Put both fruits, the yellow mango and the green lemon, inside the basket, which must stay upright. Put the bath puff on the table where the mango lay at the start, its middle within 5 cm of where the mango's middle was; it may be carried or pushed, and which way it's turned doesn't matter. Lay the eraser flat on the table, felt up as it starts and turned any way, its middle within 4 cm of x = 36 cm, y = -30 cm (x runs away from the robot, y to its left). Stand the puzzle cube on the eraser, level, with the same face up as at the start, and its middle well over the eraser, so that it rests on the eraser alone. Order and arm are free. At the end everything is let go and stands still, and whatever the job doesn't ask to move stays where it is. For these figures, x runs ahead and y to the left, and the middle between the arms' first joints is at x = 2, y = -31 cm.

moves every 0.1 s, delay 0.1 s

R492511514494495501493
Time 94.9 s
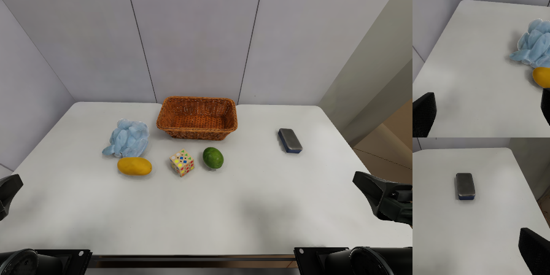C549 R579563278507554584600499492100 L410566275473555579595504530100

R484522528488489502493
R471533545484483501500
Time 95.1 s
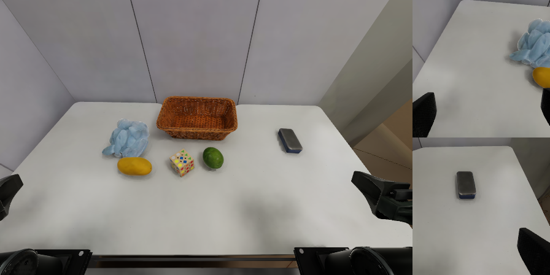C549 R578564280504557582600499495095 L410566275473555579595504530100

R460538554483480501500
R451538555485480500500
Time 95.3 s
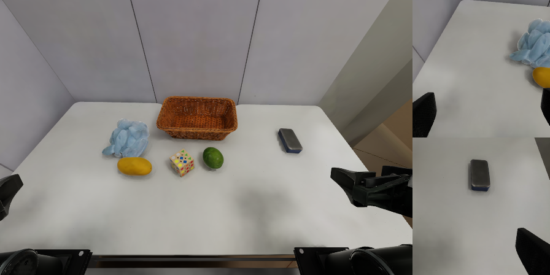C549 R573570287496566575600500505094 L410566275473555579595504530100

R444536553487479500500
R439533549488482500500
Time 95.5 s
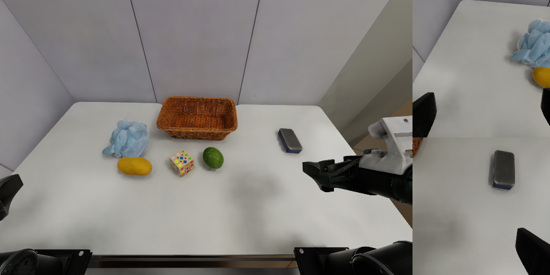C549 R567575293488572568599502515094 L410566275473555579595504530100

R436531546489482499500
R429526542489483499500
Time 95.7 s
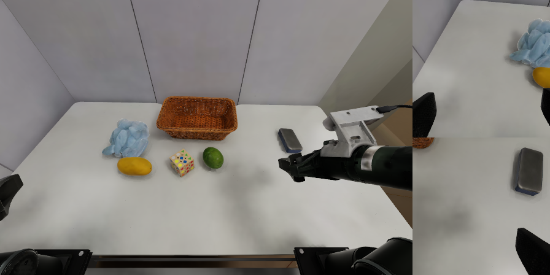C549 R556584302481580557596502528094 L410566275473555579595504530100

R425524539490484498500
R423524533489486496500
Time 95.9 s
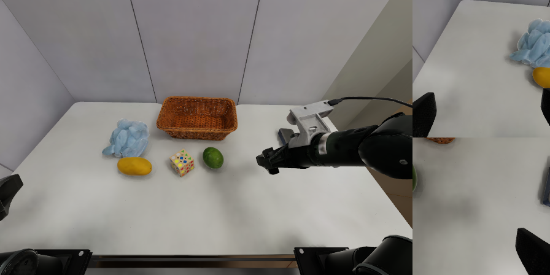C549 R545589308477584548593504538094 L410566275473555579595504530100

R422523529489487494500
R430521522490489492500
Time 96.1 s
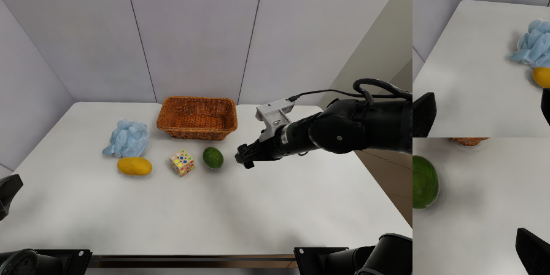C549 R532593314475588540589504545094 L410566275473555579595504530100

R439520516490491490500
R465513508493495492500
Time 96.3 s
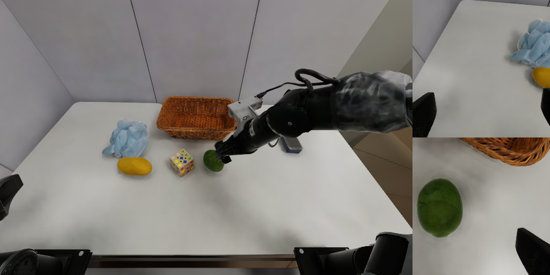C549 R520596318476591534586504550094 L410566275473555579595504530100

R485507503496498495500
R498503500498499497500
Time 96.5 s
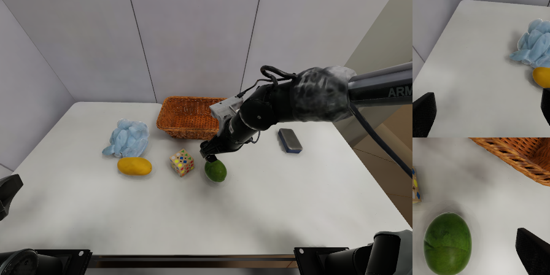C549 R514598319479593529585502553094 L410566275473555579595504530100

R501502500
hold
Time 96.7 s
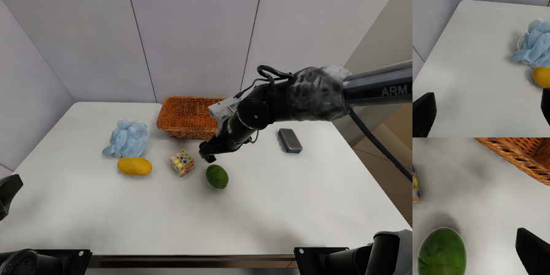C549 R514598319480594529585502553094 L410566275473555579595504530100

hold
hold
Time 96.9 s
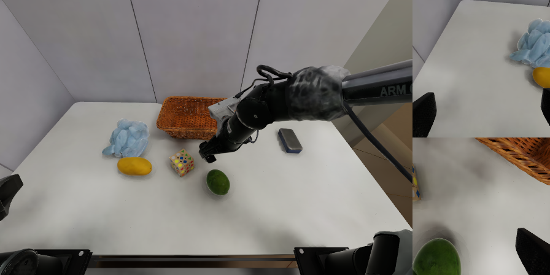C549 R514599319480594528585502553094 L410566275473555579595504530100

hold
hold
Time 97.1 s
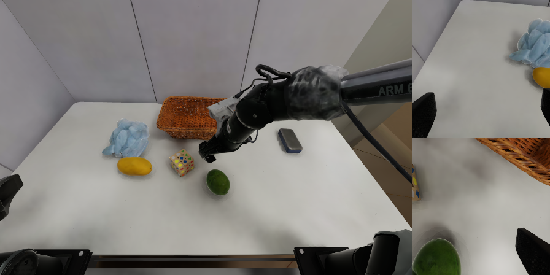C549 R514599319481594528585502553094 L410566275473555579595504530100

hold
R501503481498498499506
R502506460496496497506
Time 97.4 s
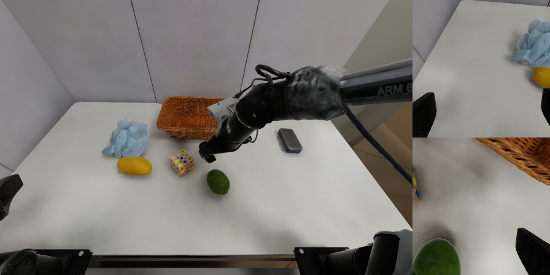C549 R514599318481594528585502553094 L410566275473555579595504530100

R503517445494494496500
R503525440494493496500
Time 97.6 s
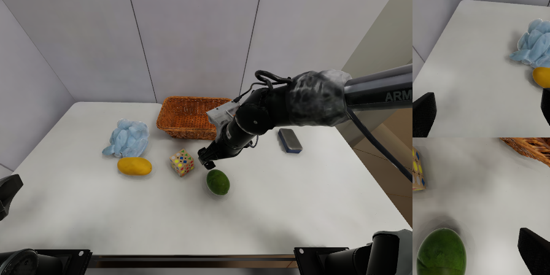C549 R514599315481595526584501555098 L410566275473555579595504530100

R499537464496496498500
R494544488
